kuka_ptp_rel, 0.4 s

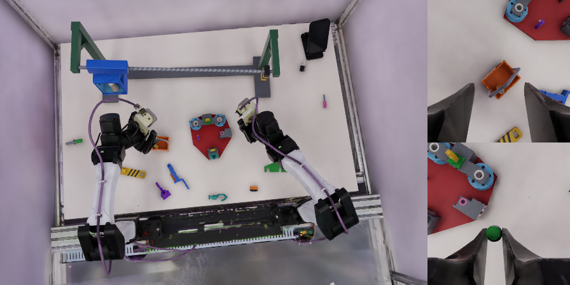R joints 24 81 48 -8 -10 -6, 329 -125 117, 59 47 -65, 59 -80 -5, 19. L joints -2 80 59 -33 39 34, 326 199 161, 43 -65 -63, -78 -61 10, 57. Camera 40 21 1391, 19 -3 -98, -10 -99 1

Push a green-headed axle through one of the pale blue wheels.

R: PTP_REL {A1 5.96, A2 6.20, A3 3.78, A4 5.90, A5 4.87, A6 3.37}
R: GRIP(0.0)
L: PTP_REL {A1 4.38, A2 -5.38, A3 -3.48, A4 -1.15, A5 0.71, A6 -5.44}
